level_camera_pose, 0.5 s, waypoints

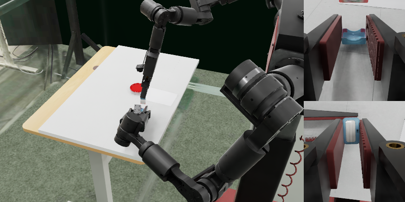R -35 815 1111, -20 98 5, 19 -1 98, 13. L -40 892 1102, 16 37 92, 98 0 -17, 22. Camera 915, 0 61 79, 100 0 0
R491704528480598505519499598013 L490723526516537592598500483022

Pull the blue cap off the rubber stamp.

R491703527479598504519500598000 L490725525516537591598500482019
